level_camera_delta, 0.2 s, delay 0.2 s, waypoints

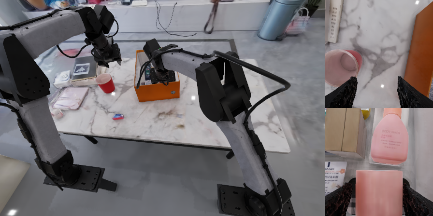R -37 495 527, -3 86 50, 100 0 6, 65. L -263 398 548, -7 94 35, 98 -1 21, 54. Camera 552, -7 81 58, 100 8 0

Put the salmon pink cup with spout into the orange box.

R501473497500500501500 L500499500499500500501
